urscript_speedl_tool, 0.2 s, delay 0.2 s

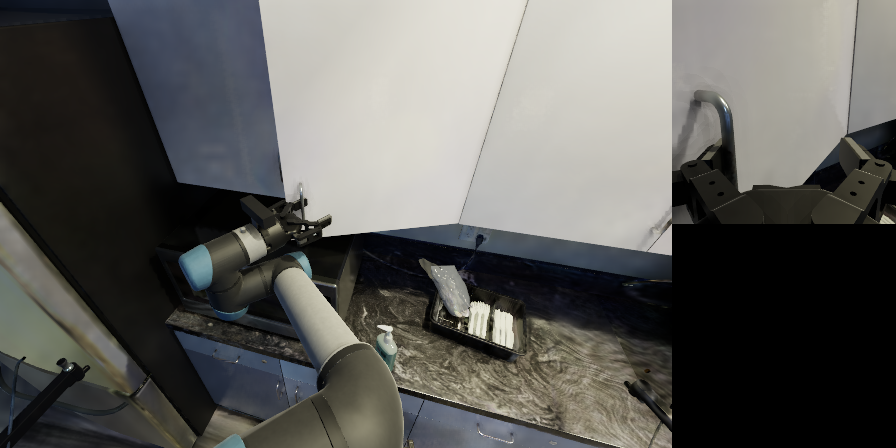R -46 409 570, 75 0 66, 66 0 -75, 85. Camera 992, 0 62 79, 100 0 0

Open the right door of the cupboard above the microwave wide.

speedl(in_tool([-0.001, 0.051, -0.025, 0.04, 0.00, 0.02]), a=5)
rq_move(0)
